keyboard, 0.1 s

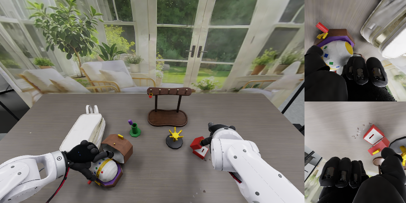R 257 511 298, -16 98 14, -65 0 -76, 72, tips -46 -106 209, -31 -196 207, -10 -118 108, 4 -115 107, 15 -113 96. L -220 560 217, 25 96 -14, 48 0 88, 69, tips -43 111 201, -25 194 196, -8 128 111, 4 125 96, 20 119 86. Camera 616, 0 68 73, 100 0 0

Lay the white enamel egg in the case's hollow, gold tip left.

L> f2 x42
